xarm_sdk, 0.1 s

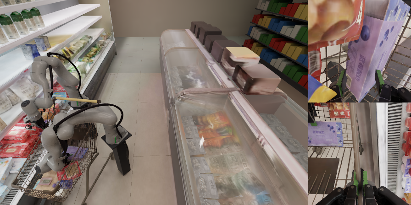R 425 -89 309, -3 -3 -100, 63 -77 1, 10. L 375 148 19, -68 -31 -66, -43 -56 71, 58. Camera 408 1348 1426, -57 -54 -62, -69 72 0
right.set_servo_cartesian([425.4, -88.9, 309.0, 179.6, 2.5, 39.3])
right.set_gripper_position(94)
left.set_servo_cartesian([374.6, 148.0, 18.6, 133.1, 14.4, -52.7])
left.set_gripper_position(565)

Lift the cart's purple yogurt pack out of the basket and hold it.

right.set_servo_cartesian([440.5, -73.2, 308.0, 180.0, 0.3, 39.3])
right.set_gripper_position(0)
left.set_servo_cartesian([371.3, 131.4, 14.2, 132.0, 12.0, -54.0])
left.set_gripper_position(559)
